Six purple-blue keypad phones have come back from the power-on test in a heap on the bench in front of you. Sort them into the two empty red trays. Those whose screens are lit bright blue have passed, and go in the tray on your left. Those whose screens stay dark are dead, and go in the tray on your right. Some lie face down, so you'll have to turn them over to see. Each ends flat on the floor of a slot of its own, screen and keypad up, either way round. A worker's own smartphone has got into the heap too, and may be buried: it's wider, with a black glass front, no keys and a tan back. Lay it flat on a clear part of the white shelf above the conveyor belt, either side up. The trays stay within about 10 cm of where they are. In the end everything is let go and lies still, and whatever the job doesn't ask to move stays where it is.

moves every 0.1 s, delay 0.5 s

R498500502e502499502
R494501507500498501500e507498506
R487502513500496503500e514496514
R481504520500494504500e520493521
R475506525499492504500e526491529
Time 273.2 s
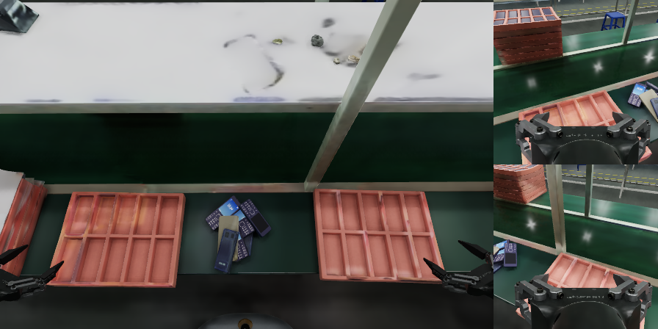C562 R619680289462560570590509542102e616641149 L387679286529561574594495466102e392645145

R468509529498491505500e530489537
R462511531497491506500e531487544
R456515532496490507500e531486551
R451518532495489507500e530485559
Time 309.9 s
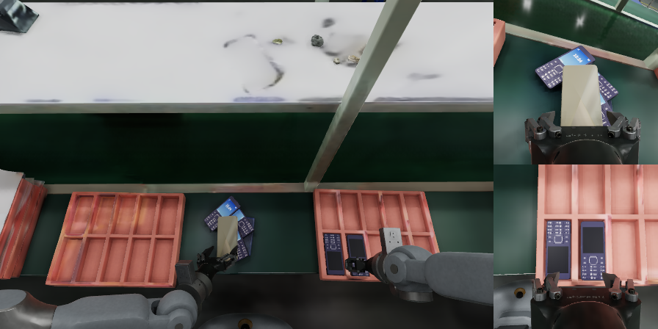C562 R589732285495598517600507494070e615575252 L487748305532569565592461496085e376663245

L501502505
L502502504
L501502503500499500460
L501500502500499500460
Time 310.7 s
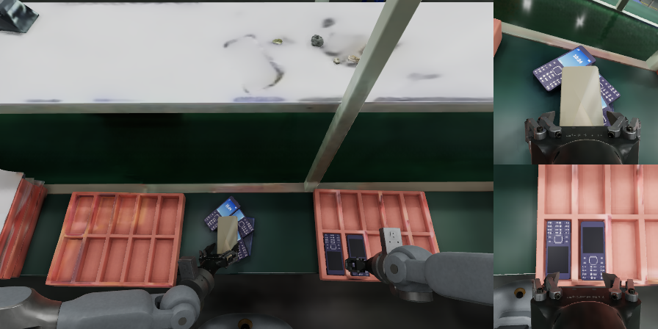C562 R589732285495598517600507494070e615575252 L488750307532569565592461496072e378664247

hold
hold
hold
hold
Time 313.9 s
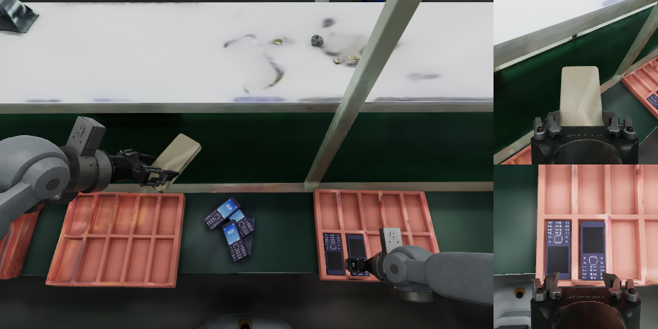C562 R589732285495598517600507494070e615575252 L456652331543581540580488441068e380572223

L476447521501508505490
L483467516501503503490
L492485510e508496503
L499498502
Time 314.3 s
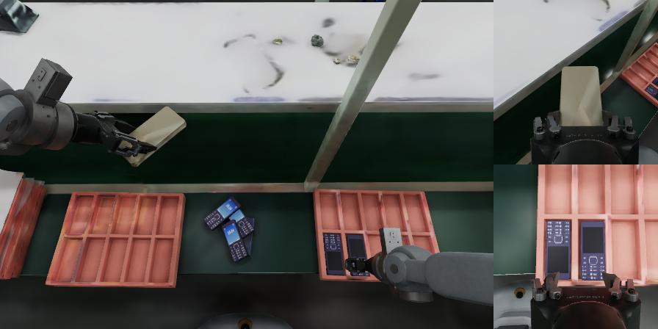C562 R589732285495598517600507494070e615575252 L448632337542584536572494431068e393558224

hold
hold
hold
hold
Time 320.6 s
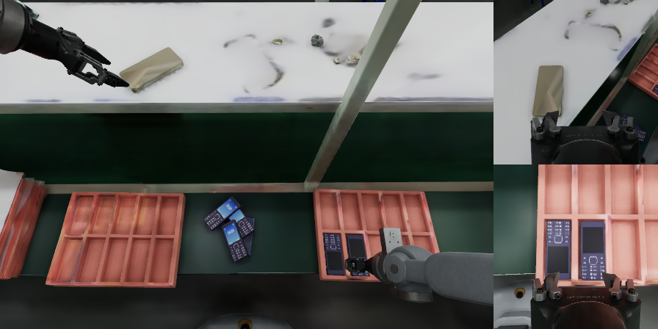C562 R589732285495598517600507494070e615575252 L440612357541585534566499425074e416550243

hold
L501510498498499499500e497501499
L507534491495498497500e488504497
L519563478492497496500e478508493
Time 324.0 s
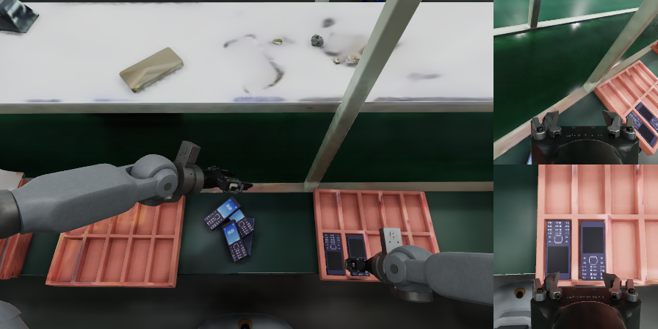C562 R589732285495598517600507494070e615575252 L506705339563570534575457450074e391603273

L489539461483481501500e491544490
L485536460483482502500e492539488
L485532458484484502500e493534487
L484528459485486503500e494529486
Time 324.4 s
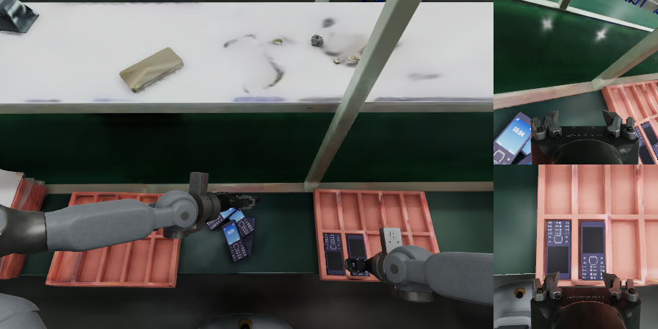C562 R589732285495598517600507494070e615575252 L507721332555573540583448480074e388621274

L486523462487489503500e495524487
L489516468489491503500e496518489
L491512475492494502500e497513492
L496506486496497501500e498507495
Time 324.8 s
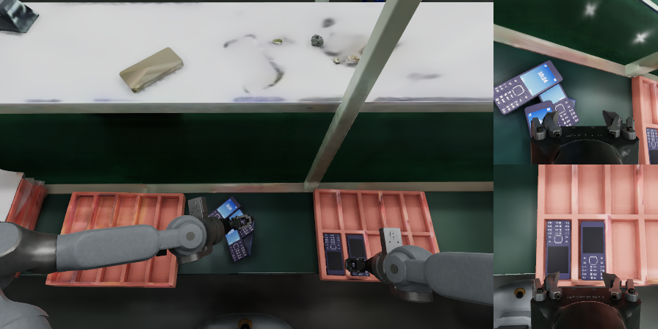C562 R589732285495598517600507494070e615575252 L500736317542584534586451516074e385637270

L498503494e499503498
hold
hold
hold
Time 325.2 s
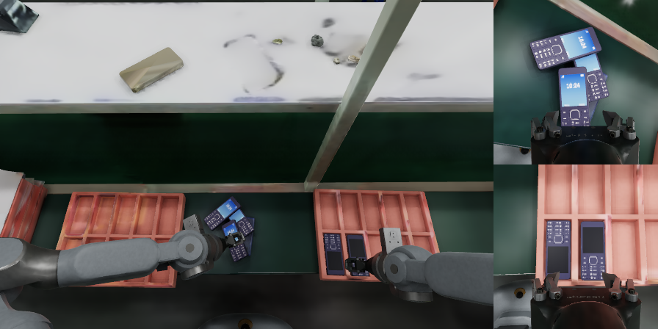C562 R589732285495598517600507494070e615575252 L494744304534591525585459534074e383645266

hold
L500502501
L500503503499499500500
L500504504
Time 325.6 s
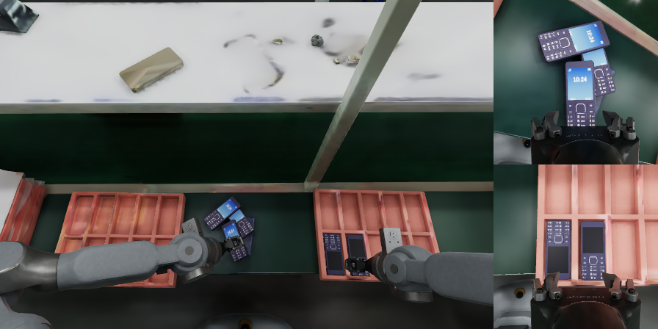C562 R589732285495598517600507494070e615575252 L493745302533591524585460536074e383647266

L500504504
L500504504e500508496
L500503503e499509495
L500503503
L500504504
L501505504
L501505504
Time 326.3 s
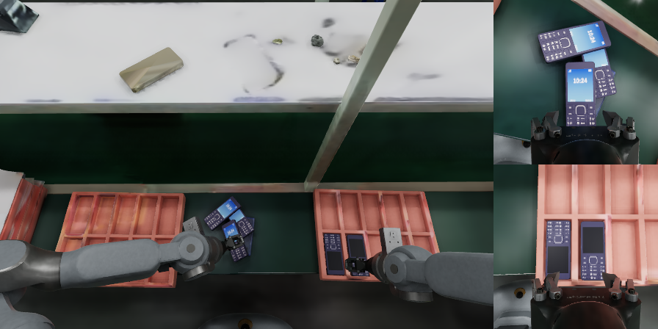C562 R589732285495598517600507494070e615575252 L494746304532592523584461537074e383648266

L500505503
L500504503e500506496
L500504502500500499500e500508496
L501504502
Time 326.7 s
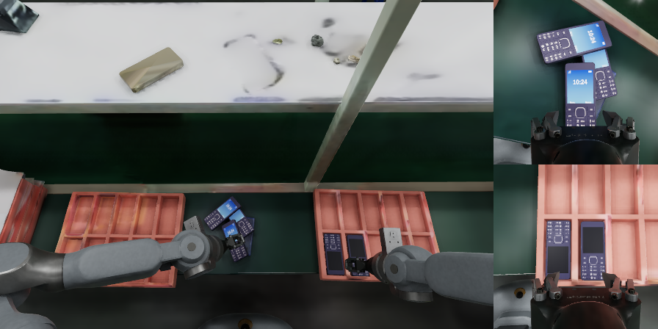C562 R589732285495598517600507494070e615575252 L494748305532592523584461537074e384650265

L499505503
L500505503
L501505502
L501505501
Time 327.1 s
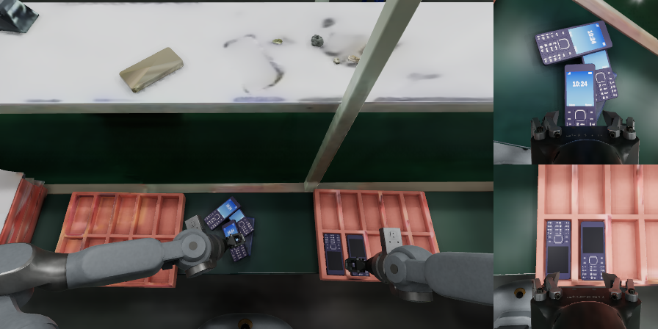C562 R589732285495598517600507494070e615575252 L495749305533591523584460537074e384652265

L500503501500500501460
L499502500499500501460
L499501500500500500460e500504497
L499501501500500500460e499504497
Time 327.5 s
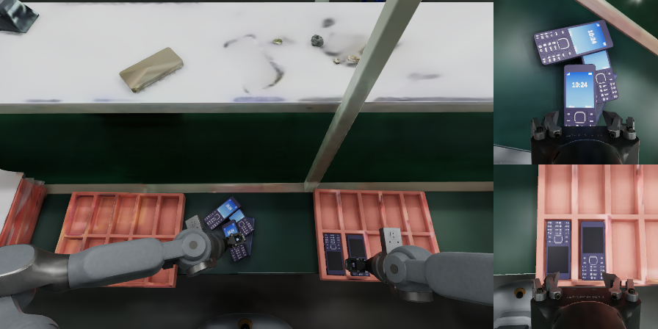C562 R589732285495598517600507494070e615575252 L495751306534591523584460537074e385653265

L499501501500500500460
L499501501500500500460
hold
L500500500
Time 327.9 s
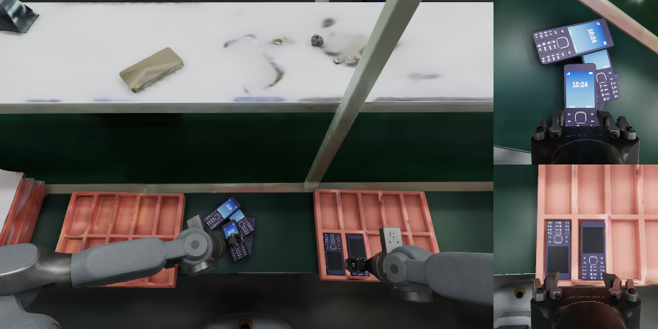C562 R589732285495598517600507494070e615575252 L495751306533591523584460537054e385654265

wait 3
L497480499
L493459498
L497445501
L500446499
L502467499
L502487501e498502496
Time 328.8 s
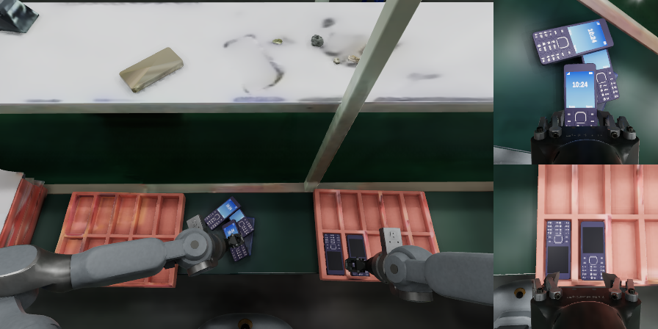C562 R589732285495598517600507494070e615575252 L494747305532592522584461538054e383651264

L500499498e499505497
hold
hold
hold
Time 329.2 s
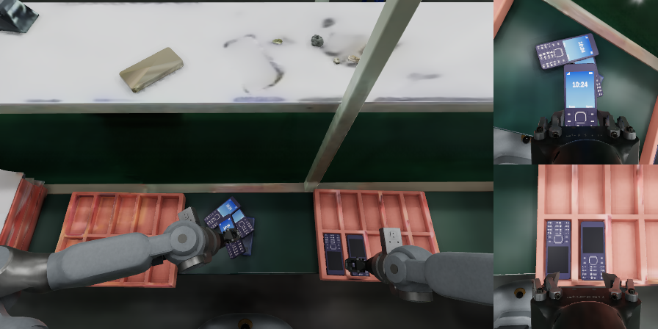C562 R589732285495598517600507494070e615575252 L493731306533591523584460537054e380647263

hold
hold
L494502500500502502490e498496499
L476507499501506506490e493485496
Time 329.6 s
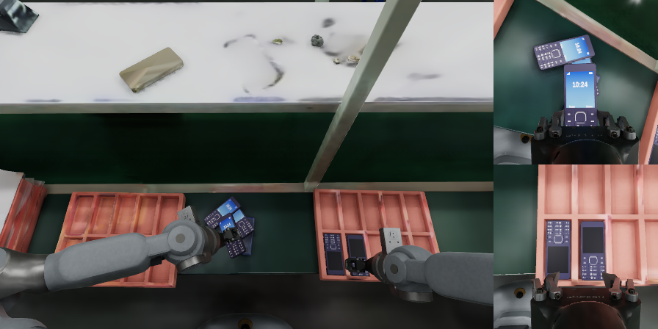C562 R589732285495598517600507494070e615575252 L493731305533592523584460537054e379645261

L452513498502511512490e486472490
L431516494500514516490e482464483
L419516487498515518490e480460476
L412514481496514518490e480462470
L416512473493512515490e482468467
L429508471493510512490e486476467
L446506474493507509490e490484473
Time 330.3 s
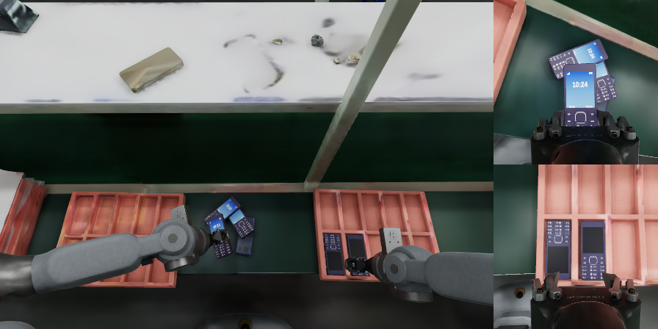C562 R589732285495598517600507494070e615575252 L472736304520596520595476520054e374635256

L469504482495504504490e494491484
L487502493e498496493
L496500498
hold
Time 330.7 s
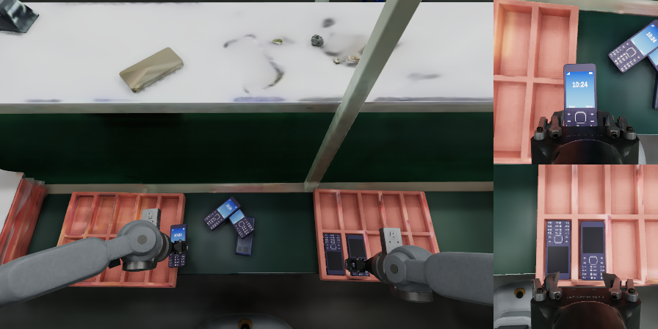C562 R589732285495598517600507494070e615575252 L442740296504599511600496505054e368625247

hold
hold
hold
L501503496
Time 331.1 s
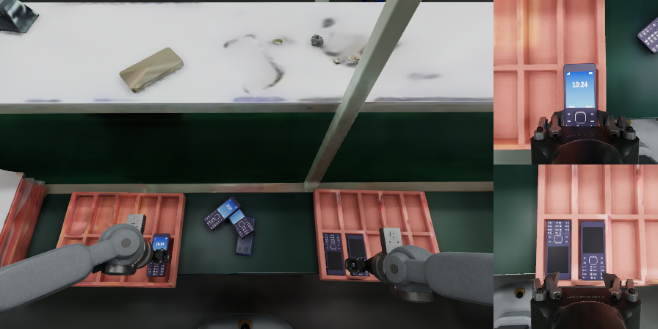C562 R589732285495598517600507494070e615575252 L435741291501600507600499502054e365622241

L502505492
L502508490500499501490
L502508491
L502508495
L501509499
L500507502
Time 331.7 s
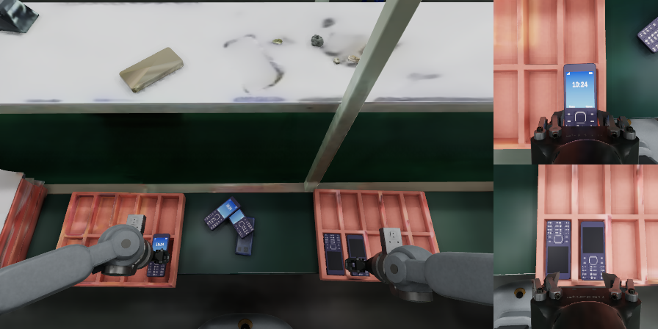C562 R589732285495598517600507494070e615575252 L435742290500600507600500502054e365622241

L499505503
L500503503e503496507
L500502502e502496506
L499500501500500500514
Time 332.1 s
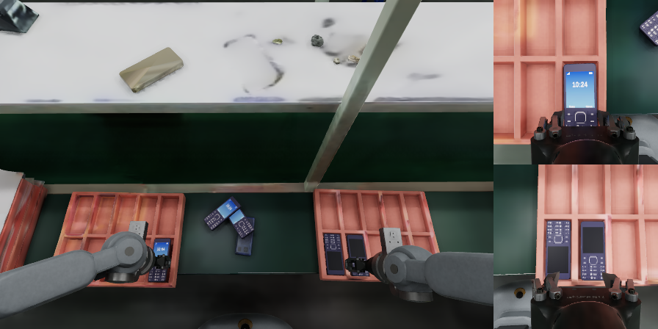C562 R589732285495598517600507494070e615575252 L436745288500600507600500502054e366622242

L500500500500500500509
L500500500500500500508
hold
hold
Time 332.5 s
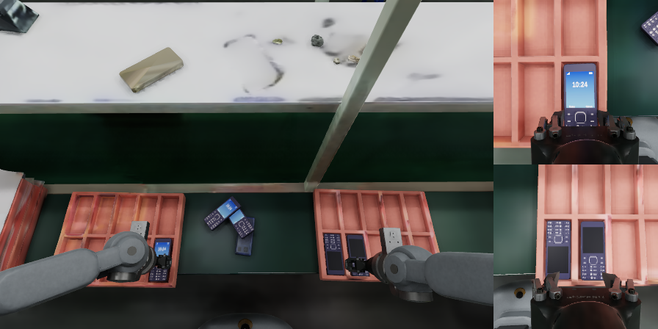C562 R589732285495598517600507494070e615575252 L435746289500600507600500502054e366622244

hold
hold
hold
hold
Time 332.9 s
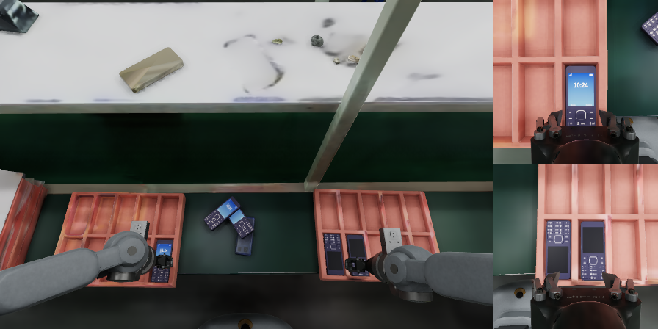C562 R589732285495598517600507494070e615575252 L435746289500600507600500502062e366621244

L501492500500500500508
L502484499500500500508
L509477493500500500506
L515475488
L520471485
L521469483
L515481490
L506493497
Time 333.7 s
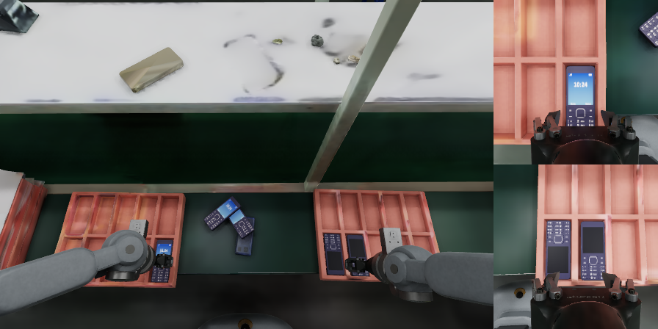C562 R589732285495598517600507494070e615575252 L436741287499600506600501503069e366621243

L500499500
hold
L501500503e500500501
L504503511502502498500e502498506
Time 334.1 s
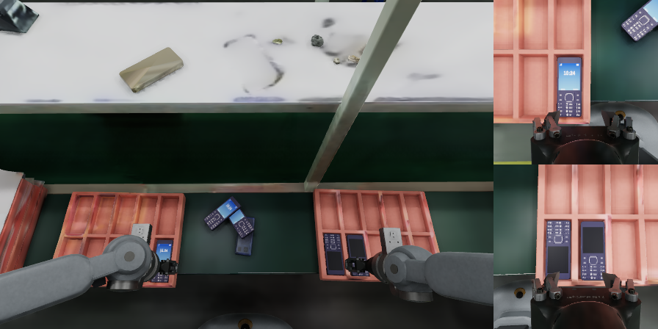C562 R589732285495598517600507494070e615575252 L443731281499600507600500503070e365619241

L508507522504504497500e505496512
L510510532506505497500e508495519
L514512540507506496500e511494524
L516514545508508495500e513493528
L517515549508510495500e516492530
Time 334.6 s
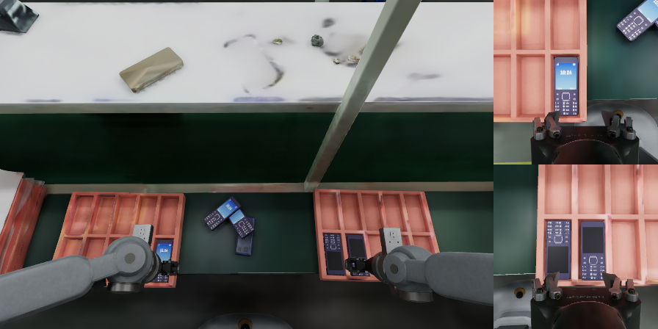C562 R589732285495598517600507494070e615575252 L445731285502600509600498501070e367618244

L519515549508513495500e519491532
L521514549508515495500e522491533
L521514544507517495500e524491533
L520513539507519496500e526491532
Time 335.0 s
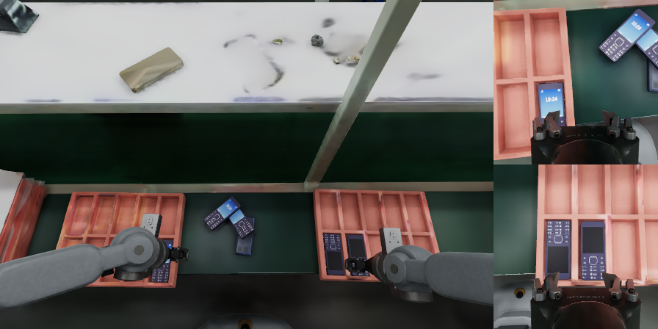C562 R589732285495598517600507494070e615575252 L452735299510598518599491491070e371616252

L518513532505520498500e527492530
L517511525504520499500e527493528
L514510519502519499500e527494525
L509510512501518500500e525494521
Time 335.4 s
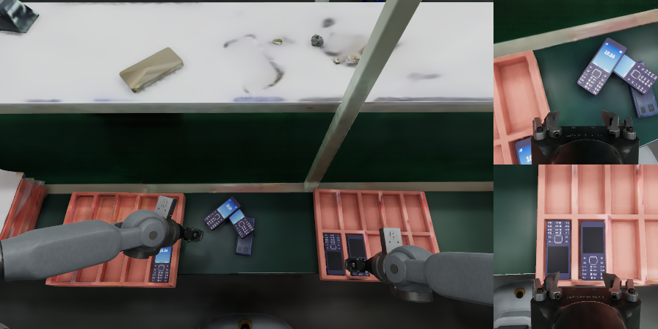C562 R589732285495598517600507494070e615575252 L465740318526593524592484463070e381612266

L505509510501516501500e523495518
L503507506500514502500e519497514
L501505504499510502500e514498510
L499504502499506501500e509499506
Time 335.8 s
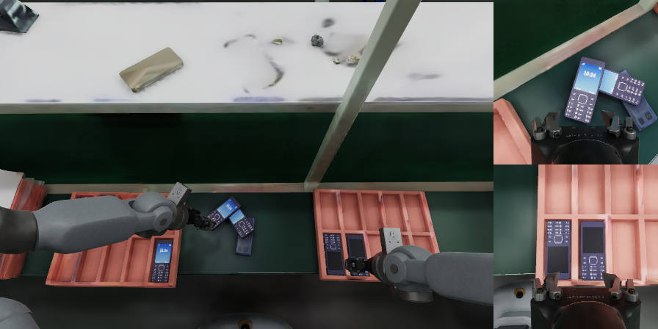C562 R589732285495598517600507494070e615575252 L474744326536591519576483437070e392609276

L497503501e503500502
L498502501
hold
hold
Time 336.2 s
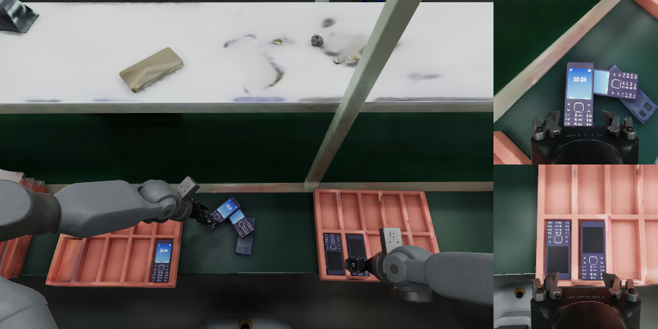C562 R589732285495598517600507494070e615575252 L476746327538592512564483425070e399608281

hold
hold
L501502500
L502503501
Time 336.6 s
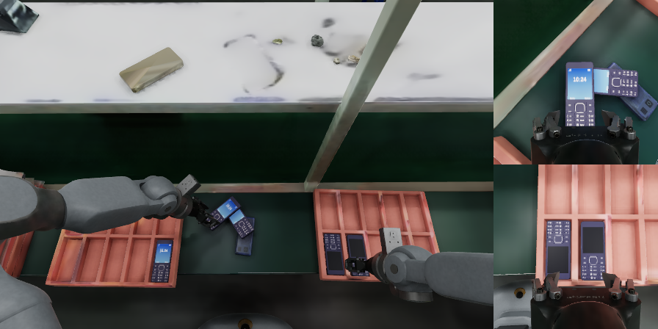C562 R589732285495598517600507494070e615575252 L476747327538592511563483424070e400608282

L503503502
L503502503
L504503503
L503503503
L503503503
L503502503
L504503502
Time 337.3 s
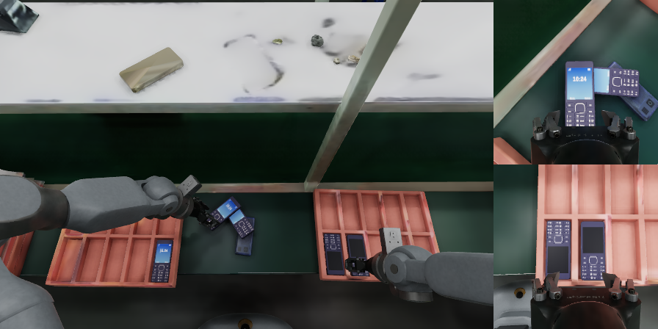C562 R589732285495598517600507494070e615575252 L476748328538592511562484424070e401609283

L503503502
L503504502
L503503503
L503503502
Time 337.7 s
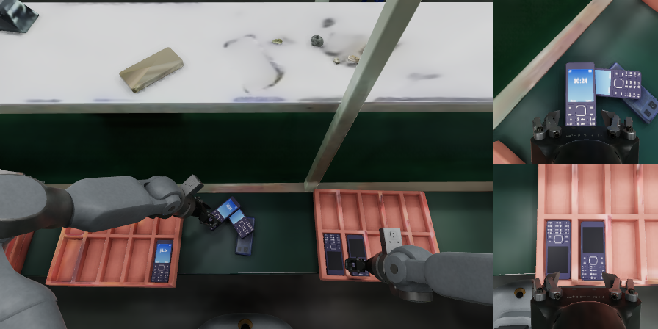C562 R589732285495598517600507494070e615575252 L477750328538592511562484424070e402610284

L503503502
L503504502
L503503502
L503503502
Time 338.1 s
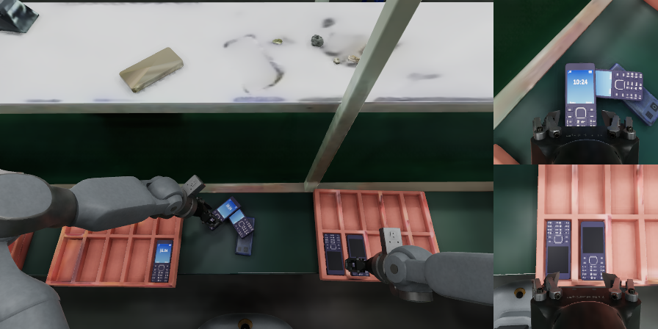C562 R589732285495598517600507494070e615575252 L478751329538592511562484424070e403611285

L503503502
L502502501500499500460
L501500501500499500460
L501499500500500500460
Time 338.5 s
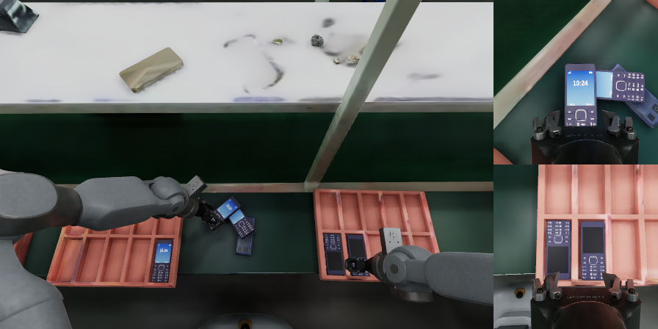C562 R589732285495598517600507494070e615575252 L479753329538592511562484424070e404612286

L500500500500500500460
L500500500500500500460
L500500500500500500460
hold
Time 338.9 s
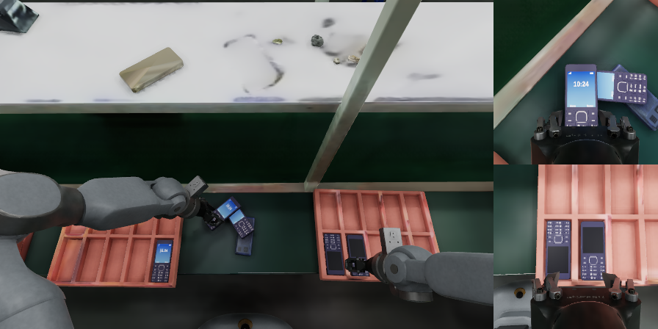C562 R589732285495598517600507494070e615575252 L480754330537592511563484424054e405613286

hold
hold
hold
L498476500
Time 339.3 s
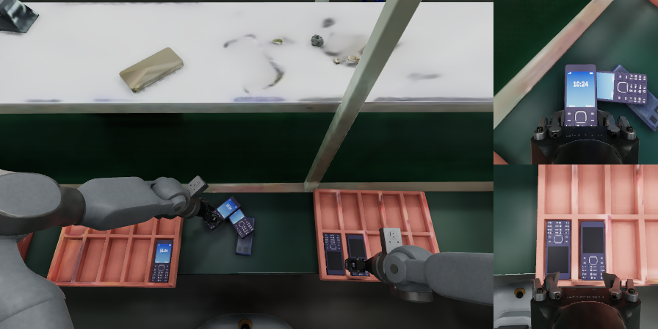C562 R589732285495598517600507494070e615575252 L480754330537592511563484424054e404611285

L496452500
L498462503
L501489499
L500502496
L499501498
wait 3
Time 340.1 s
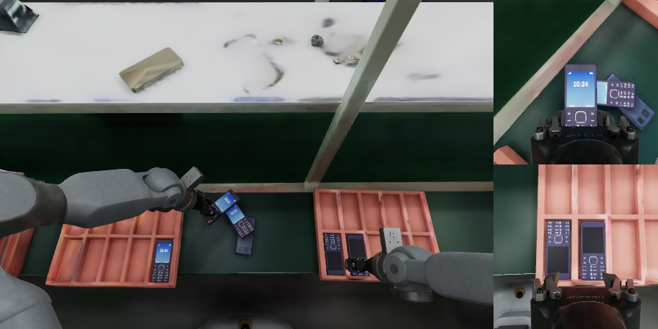C562 R589732285495598517600507494070e615575252 L479741330537592511563484424054e402605282

hold
hold
hold
L491499501501498501490e496497497
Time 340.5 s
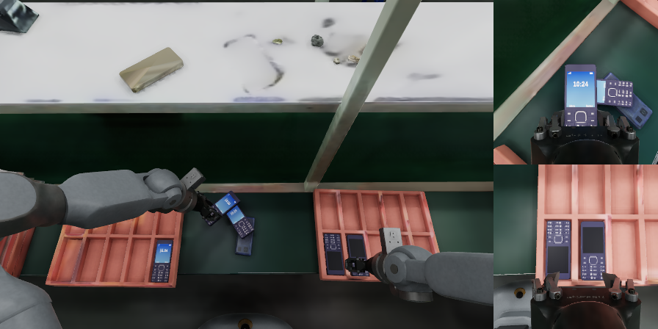C562 R589732285495598517600507494070e615575252 L479741330537592511563484424054e401604282

L468497502502492504490e488490488
L438494500503484507490e477482476
L415492490502478508490e468477463
L405492475501473509490e462477452
L407494457500470508490e461482445
L423498439497470506490e462489441
L443503427494471504490e466498441
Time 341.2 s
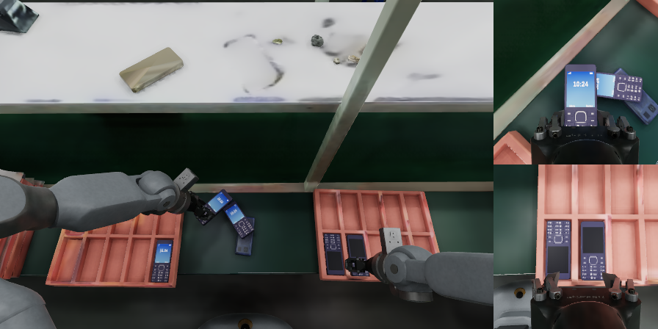C562 R589732285495598517600507494070e615575252 L461740331528594520576491435054e394600274

L467505425493474501490e471505446
L487506430493479499490e477509454
L500505444493486498490e484510466
L506503466496492498490e491507480
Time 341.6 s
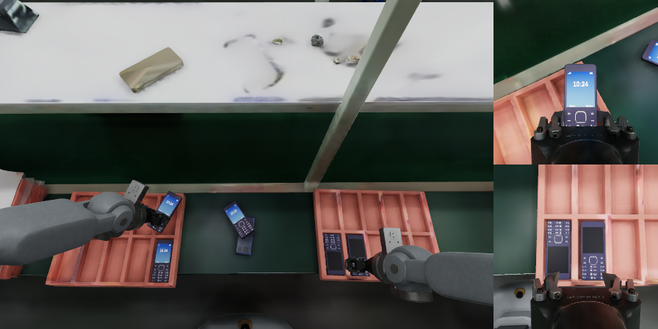C562 R589732285495598517600507494070e615575252 L423738315506596526597501474054e379595254

L504500487e497503492
L501500498
L499500501
L499500501
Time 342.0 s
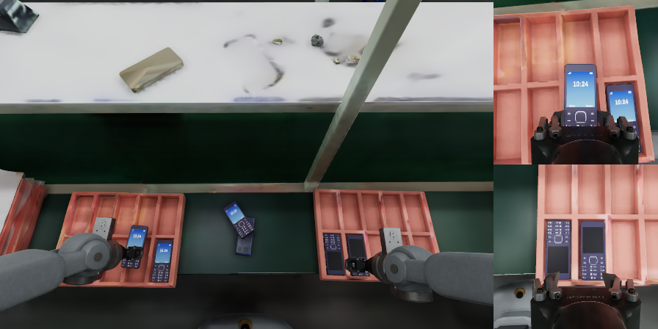C562 R589732285495598517600507494070e615575252 L415741292500598518600500500054e370596239

hold
hold
hold
L500504501
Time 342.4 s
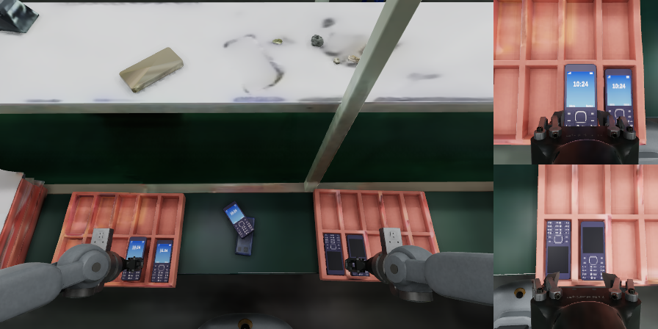C562 R589732285495598517600507494070e615575252 L416741289500599517600499503054e368598236

L501509500500501501490
L501510500
L501509501e494516497
L500507503e493517494
L500505503
L500502503
L500500501
L500499501500500500514
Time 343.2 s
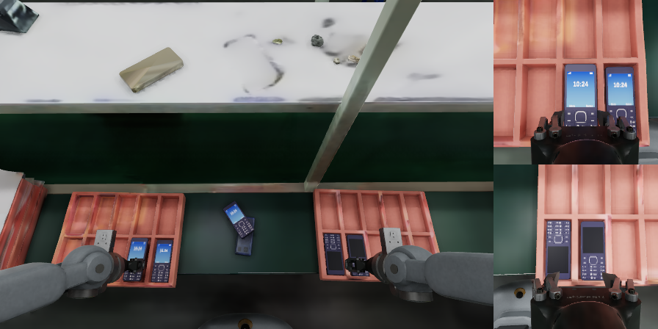C562 R589732285495598517600507494070e615575252 L416744289499598517600500502054e368600237

L500499501500500500510
L500500500499500500508
hold
hold
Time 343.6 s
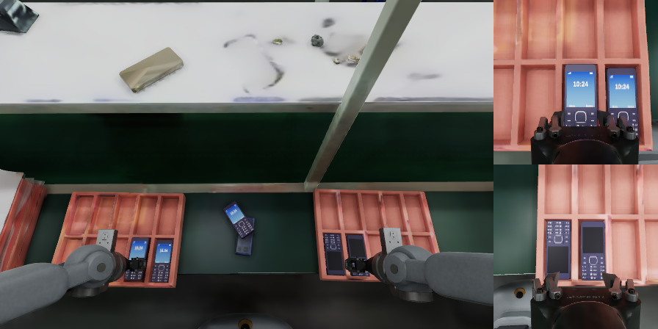C562 R589732285495598517600507494070e615575252 L416746289500599517600500503054e366604237

hold
hold
hold
hold
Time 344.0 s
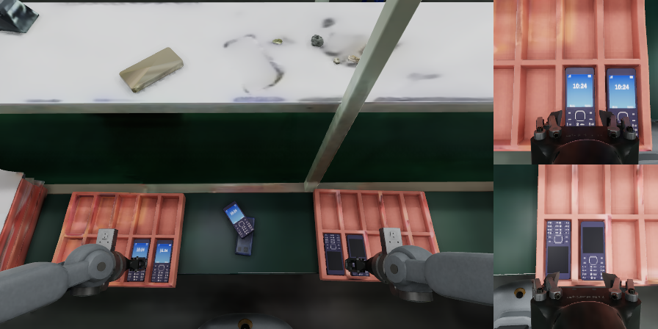C562 R589732285495598517600507494070e615575252 L416746290499599517600500503062e367603236

L501492499500500500508
L502483498500500500508
L509477491501500499506e496495477
L515476483e498491479
L522474477
L522471477
L514482486
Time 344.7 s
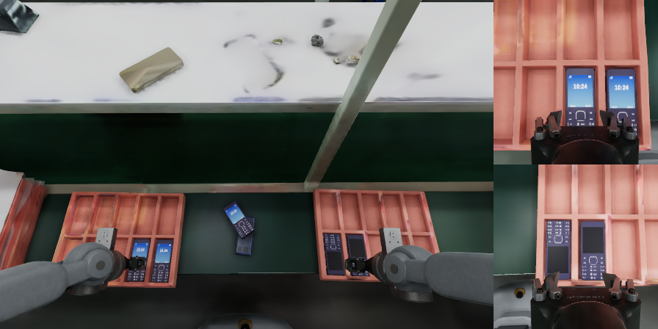C562 R589732285495598517600507494070e615575252 L417741289499599517600500503069e366601233

L506495494
hold
hold
L499500501500500501500e500501502
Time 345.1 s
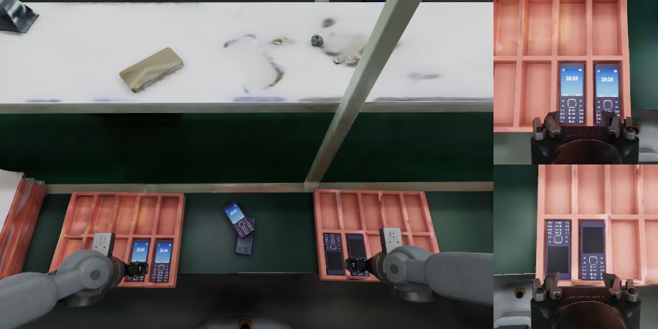C562 R589732285495598517600507494070e615575252 L423731282500598517600499503070e367596228

L495499507501499503500e501499506
L490498517503498504500e504496511
L484496527505498506500e506494516
L481495535506498508500e508494522
L484494542507498508500e510495528
